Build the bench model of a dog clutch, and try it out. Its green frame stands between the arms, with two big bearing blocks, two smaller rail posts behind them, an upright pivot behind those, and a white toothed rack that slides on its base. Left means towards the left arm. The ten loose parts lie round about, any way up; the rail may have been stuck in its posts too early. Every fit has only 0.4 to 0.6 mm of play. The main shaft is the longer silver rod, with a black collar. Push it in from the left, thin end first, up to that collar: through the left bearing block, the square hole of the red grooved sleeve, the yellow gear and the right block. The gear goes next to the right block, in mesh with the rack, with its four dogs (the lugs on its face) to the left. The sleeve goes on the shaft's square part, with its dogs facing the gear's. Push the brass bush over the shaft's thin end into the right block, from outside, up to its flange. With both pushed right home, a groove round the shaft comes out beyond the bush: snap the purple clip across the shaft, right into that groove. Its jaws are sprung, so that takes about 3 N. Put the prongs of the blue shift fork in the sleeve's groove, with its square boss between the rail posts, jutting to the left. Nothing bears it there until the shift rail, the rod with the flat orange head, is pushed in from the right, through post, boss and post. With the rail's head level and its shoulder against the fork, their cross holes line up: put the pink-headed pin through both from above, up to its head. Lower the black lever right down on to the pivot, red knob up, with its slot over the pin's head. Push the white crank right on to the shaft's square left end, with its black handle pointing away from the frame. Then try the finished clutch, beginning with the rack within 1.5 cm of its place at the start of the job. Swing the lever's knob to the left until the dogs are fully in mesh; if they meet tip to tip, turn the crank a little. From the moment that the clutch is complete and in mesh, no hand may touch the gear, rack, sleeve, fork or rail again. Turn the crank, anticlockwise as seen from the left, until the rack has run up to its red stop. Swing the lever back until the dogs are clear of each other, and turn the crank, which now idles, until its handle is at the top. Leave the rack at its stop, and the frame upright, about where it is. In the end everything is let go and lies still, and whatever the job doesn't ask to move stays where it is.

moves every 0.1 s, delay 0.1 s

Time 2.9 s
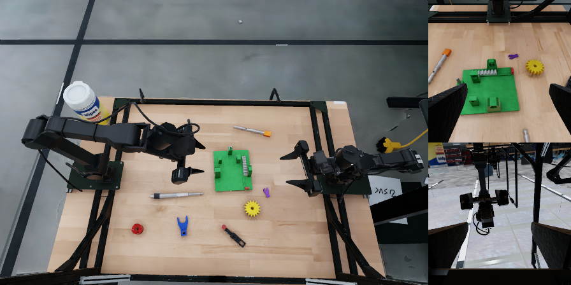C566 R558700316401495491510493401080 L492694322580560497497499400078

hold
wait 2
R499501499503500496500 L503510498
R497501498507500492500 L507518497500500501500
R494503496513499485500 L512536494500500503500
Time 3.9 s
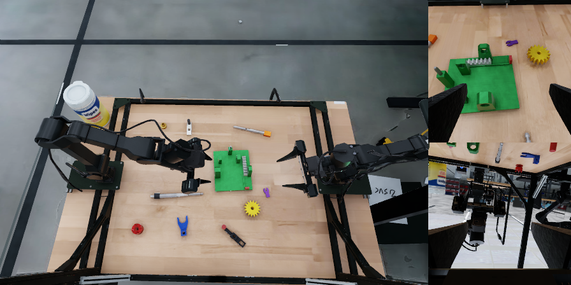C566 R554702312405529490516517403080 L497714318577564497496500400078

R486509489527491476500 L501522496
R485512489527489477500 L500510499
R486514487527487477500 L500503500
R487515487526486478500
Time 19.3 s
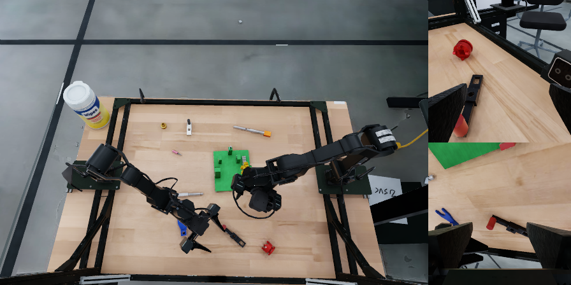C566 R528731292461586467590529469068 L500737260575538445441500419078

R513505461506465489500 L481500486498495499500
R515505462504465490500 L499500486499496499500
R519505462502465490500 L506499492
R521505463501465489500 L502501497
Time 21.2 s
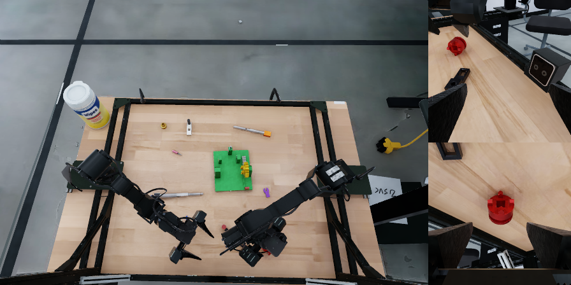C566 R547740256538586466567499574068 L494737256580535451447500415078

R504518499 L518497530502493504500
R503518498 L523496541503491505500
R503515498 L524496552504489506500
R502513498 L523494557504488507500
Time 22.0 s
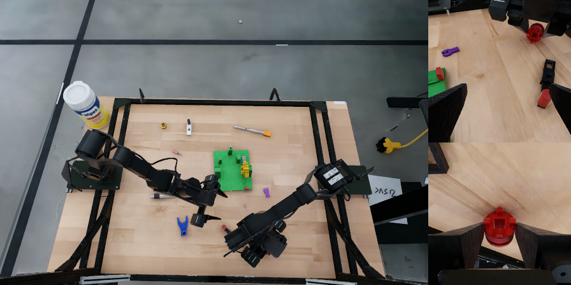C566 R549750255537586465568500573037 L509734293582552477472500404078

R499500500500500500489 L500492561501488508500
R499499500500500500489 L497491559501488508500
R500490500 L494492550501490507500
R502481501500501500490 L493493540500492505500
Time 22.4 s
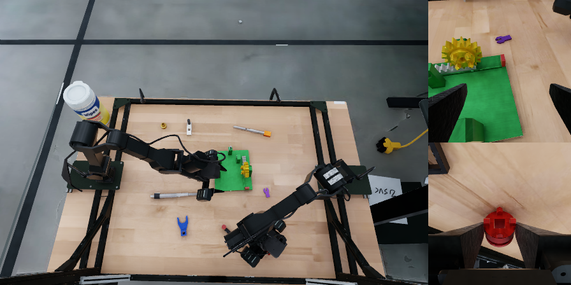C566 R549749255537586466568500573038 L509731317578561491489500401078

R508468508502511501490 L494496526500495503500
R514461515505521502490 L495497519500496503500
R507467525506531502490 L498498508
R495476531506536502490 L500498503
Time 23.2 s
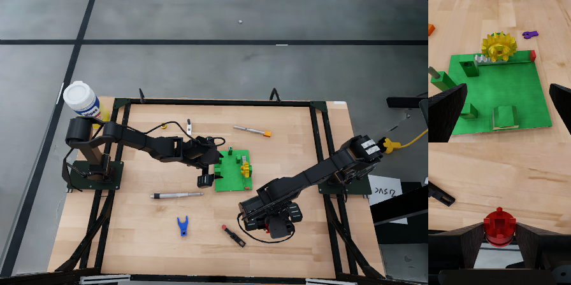C566 R547728273506592462599497510038 L508729327576565497497500400078

R478479543501539502490
R480479543501539502490
R482480544499539502490
R483482545498539503490
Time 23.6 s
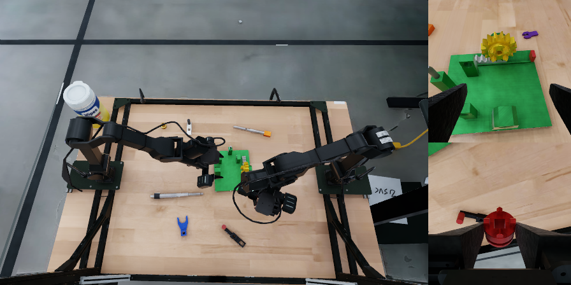C566 R539720290484593467590500456038 L508729327576565497497500400078

R483486546497539503490
R482490546496539503490
R479500546495539504490
R476509547495538505490
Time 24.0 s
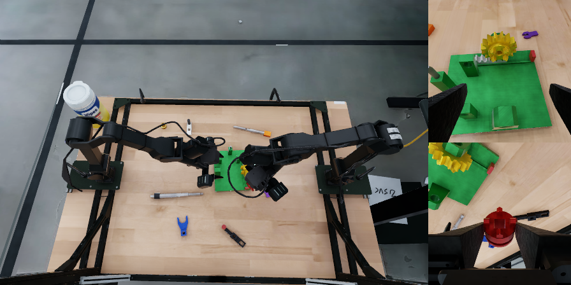C566 R532715309465591479554502416038 L508729327576565497497500400078

R472528541495532505490
R470542533496526505490
R478546524497518503490
R486541520498514503490
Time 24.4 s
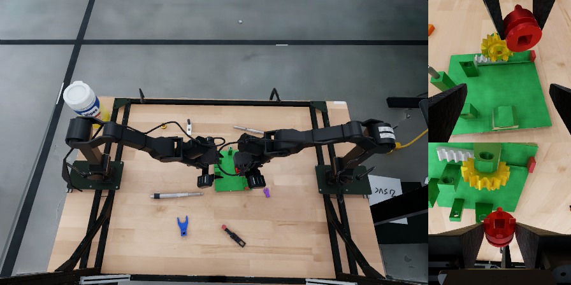C566 R522727324452588492515499401038 L508728327576565497497500400078

R494530511498508502490
R499521506499504501490
R501509502
R501504501
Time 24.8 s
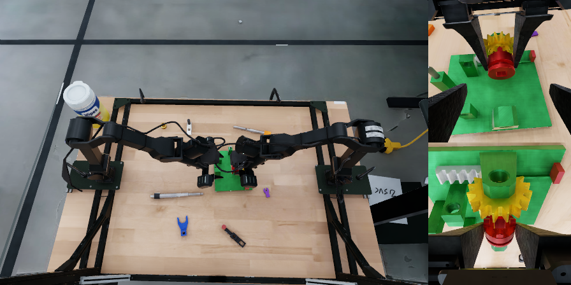C566 R521738328450586496504498400038 L508728327576565497497500400078

hold
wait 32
R500502500 L494501492499500501500
R501505500 L488501486498500503500
R501506500501500501490 L475503473496500506500
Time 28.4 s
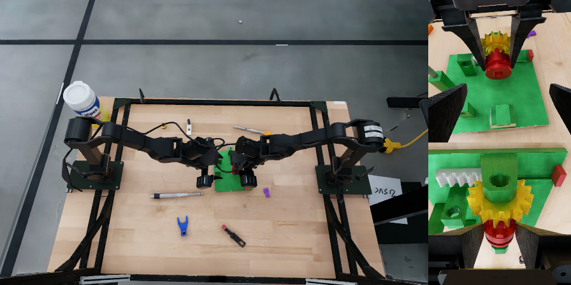C566 R521739329450586496504498400038 L506728325575566496496499400078

R501506500 L465503466495499508500
R500503500 L454505461495499510500
L449506462496499511500
L444509467497498512500
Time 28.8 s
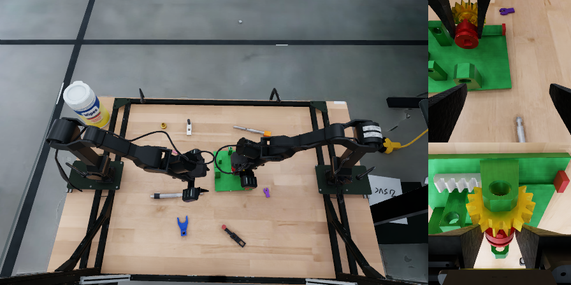C566 R521741329449586497504499400038 L491729312567574494498493400078

L441510472498498512500
L438512478499498511487
L437514484500498510486
L438516492502498509476
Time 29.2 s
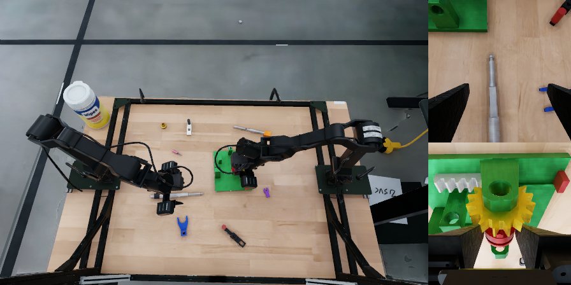C566 R521741329449586497504499400038 L467732302555583494501492400070

L439518498504497508484
L449519503504498506488
L459518506504498505500
L476516506503499503500
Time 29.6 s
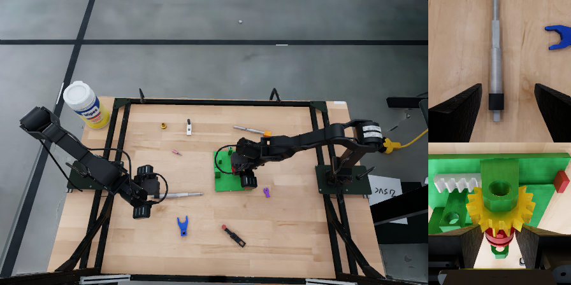C566 R521741329449586497504499400038 L445738302547588500505497400049

L487514504
L495508503
L498502501
hold
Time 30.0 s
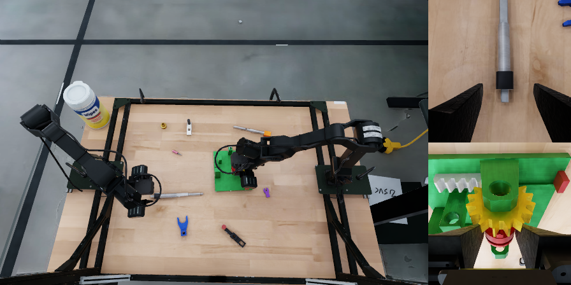C566 R521741329449586497504499400038 L440742304546589502505499400048

hold
hold
hold
L503508501
L505517502
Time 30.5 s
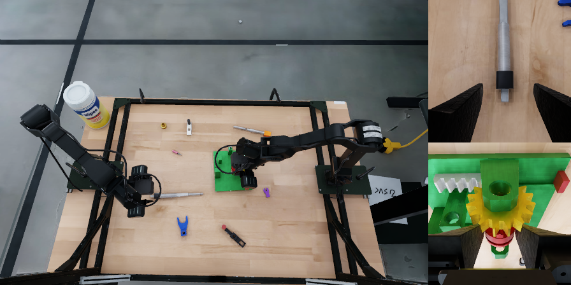C566 R521741329449586497504499400038 L440742304546589502506499400048

L505520503500499500500
L504519502
L503516501
L502513500
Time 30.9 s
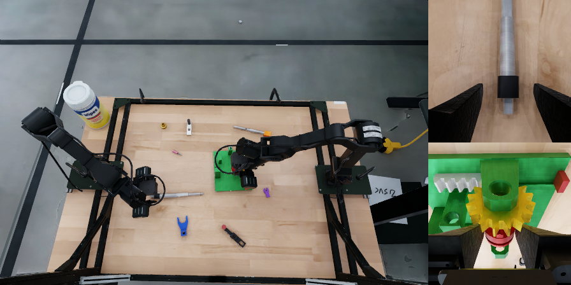C566 R521741329449586497504499400038 L442749304546589502507499400048

L501508500501500500462
L500503500501500500462
L499501500500500500474
L499501501500500501488
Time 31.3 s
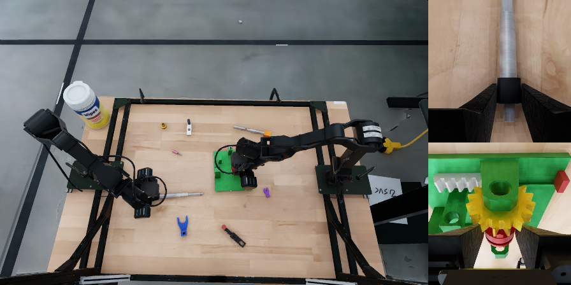C566 R521741329449586497504499400038 L442752304547588503506500400022

L499501501500500501488
L499501500500500500488
L500494501
L500487502
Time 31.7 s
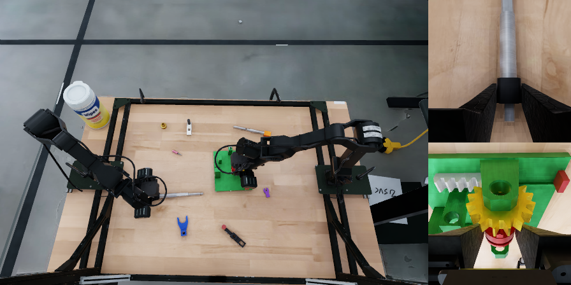C566 R521741329449586497504499400038 L442752304546589503506500400022

L505477512
L509472523500500501490
L512481536500501500490
L513490542500501498490
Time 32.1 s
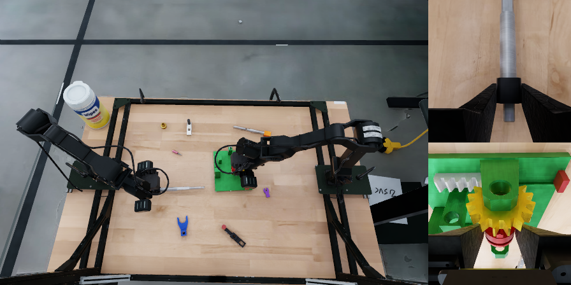C566 R521741329449586497504499400038 L445744311545589503507500400022

L514496538501501496490
L515496530502502496490
L515497518501500497490
L513499509
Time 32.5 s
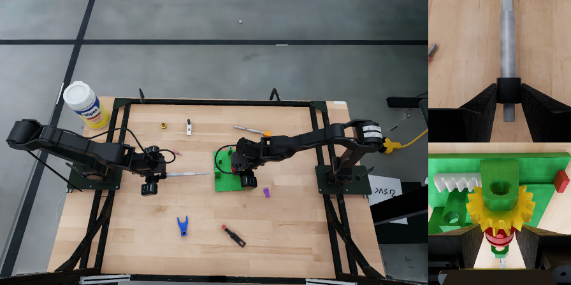C566 R521741329449586497504499400038 L450742324549587502505500400022

L508499502
L503499502
hold
hold
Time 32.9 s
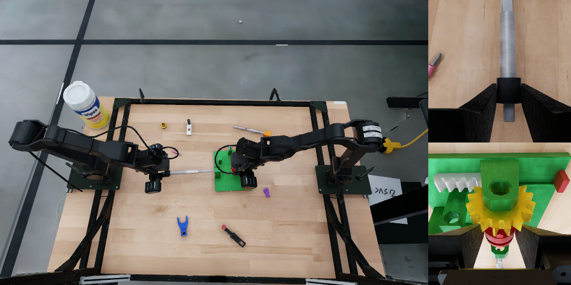C566 R521741329449586497504499400038 L453742325549587502506500400022

hold
R501500500500500501508 L506498500
R501501500 L512498501500501500490
L521498501
L527499502
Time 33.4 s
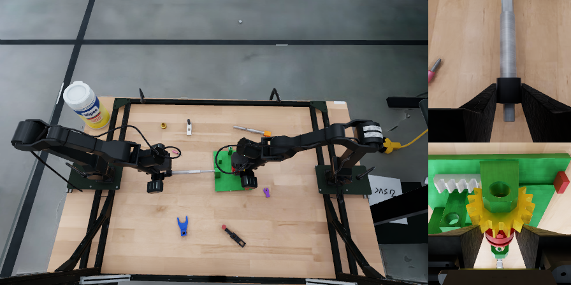C566 R521741329448586497504499400038 L456742325549587502505500400022

L528499503
L527499502
L520499501
L515499501
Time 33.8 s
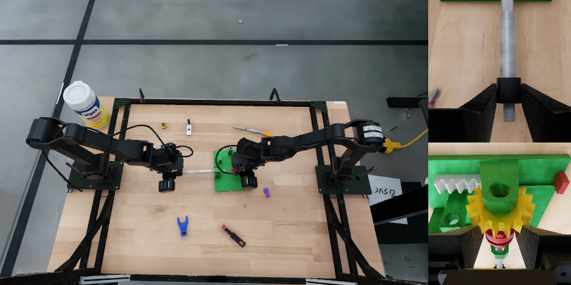C566 R521741329448586497504499400038 L466742326549587502505499400022

L511499501
L511499501
L510499501
L510499501
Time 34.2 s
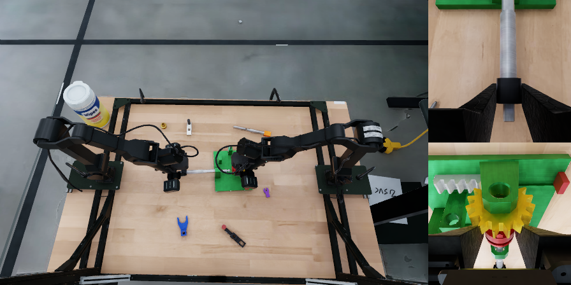C566 R521741329448586497504499400038 L470742326547588502505499400022

L507498501
L504498501
L502499500
hold
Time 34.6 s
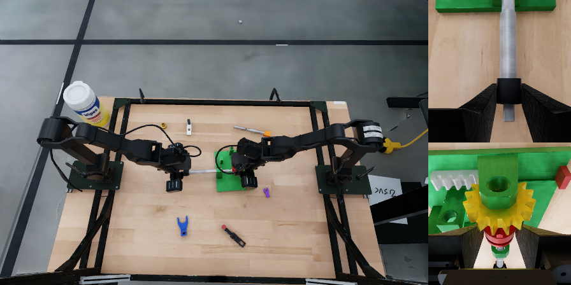C566 R521741329448586497504499400038 L472742326548588501504499400022

L502498500
L502498501
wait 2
L498499499
L495499498500499502490
L494499498500498503490
L495499498500498503490
L496500499
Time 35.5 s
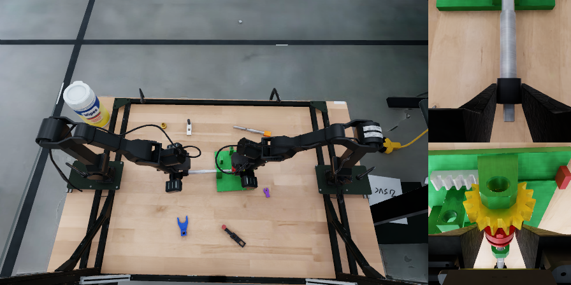C566 R521741329448586497504499400038 L471741326546589502506500400022

hold
hold
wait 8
R502500500500499500500 L502501500
R503500501501498500500 L505501500500500499490
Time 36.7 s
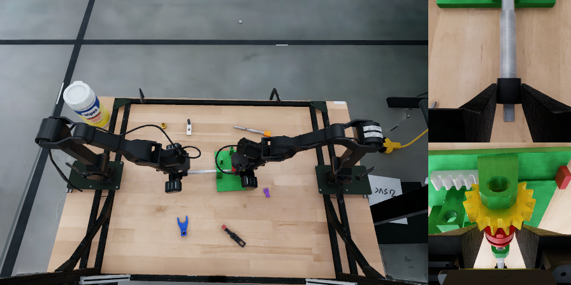C566 R521741328448586497504499400038 L471741325545589503506500400022

R504501501501497499500 L507500501
R504500501500497500500 L508500501
R503500500 L508500500
L509498500
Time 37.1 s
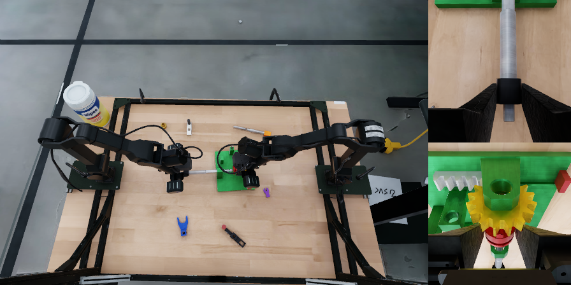C566 R523741329449586495508499400038 L472742325545589503506500400022

L507498501
L503499500
hold
hold
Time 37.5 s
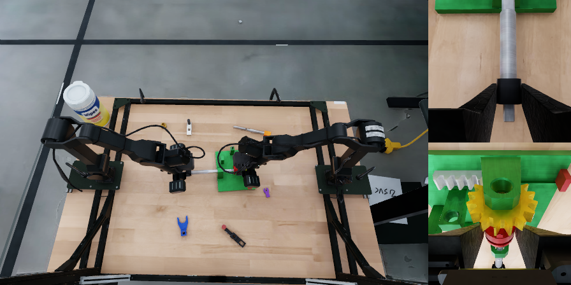C566 R523741329449586495508499400038 L474741325546589503507500400022

hold
L496500499
L492499498500499501490
L494499499
L498500500
hold
